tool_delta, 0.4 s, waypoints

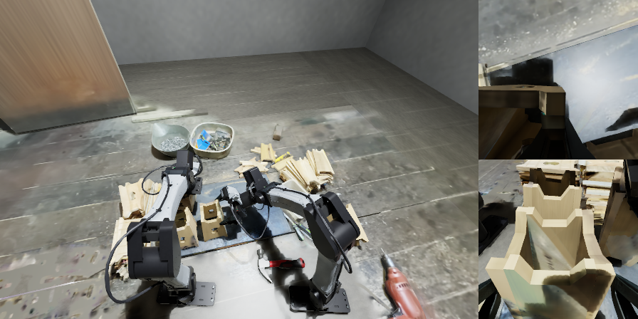R -60 716 374, -89 40 -23, -26 -3 96, 97. L -189 722 481, -5 91 42, 100 8 -4, 12. Camera 862, 1 75 67, 100 -2 0

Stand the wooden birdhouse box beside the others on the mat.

R492498443498501517501 L504497494501501499488
